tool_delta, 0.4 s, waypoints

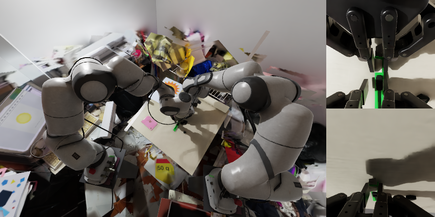R 131 847 410, -38 70 -60, 85 0 -53, 18. L 106 839 379, -1 100 2, 84 2 -53, 28. Camera 864, -1 85 52, 100 1 0

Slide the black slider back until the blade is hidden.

R500501500500500500482 L498503502498498499501
